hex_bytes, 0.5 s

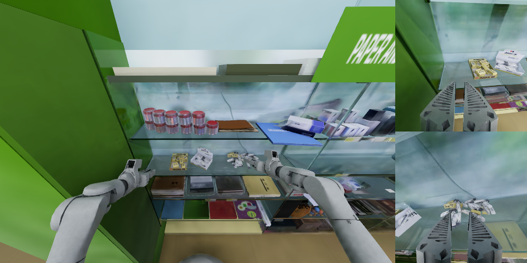R 357 559 567, -17 52 84, 97 23 6, 53. L -280 540 461, 8 59 81, 100 0 -10, 25. Base. Camera 638, 0 50 87, 100 0 0

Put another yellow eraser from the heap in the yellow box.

7F8B498797556DD8908C3800800800800800800CAB800800800
